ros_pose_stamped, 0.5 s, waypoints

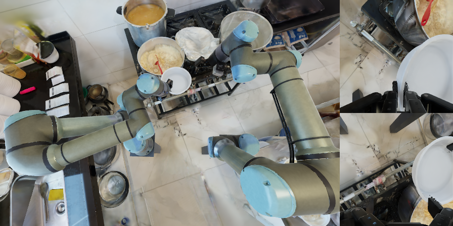R 378 -65 315, 11 29 -95, 9 95 30, 88. L 292 124 240, 34 -24 -91, 78 -47 42, 9. Camera -69 90 986, 29 3 -96, 3 -100 -3
right_pose: {position: {x: 0.3776, y: -0.0647, z: 0.3145}, orientation: {x: 0.055, y: 0.986, z: 0.151, w: 0.049}}
right_gripper: {position: 0.0876}
left_pose: {position: {x: 0.2919, y: 0.1240, z: 0.2399}, orientation: {x: 0.853, y: 0.476, z: 0.094, w: 0.191}}
left_gripper: {position: 0.0091}

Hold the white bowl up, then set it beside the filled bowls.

right_pose: {position: {x: 0.3498, y: -0.0117, z: 0.2904}, orientation: {x: 0.061, y: 0.988, z: 0.143, w: 0.007}}
left_pose: {position: {x: 0.2919, y: 0.1240, z: 0.2401}, orientation: {x: 0.853, y: 0.476, z: 0.094, w: 0.191}}
left_gripper: {position: 0.0089}
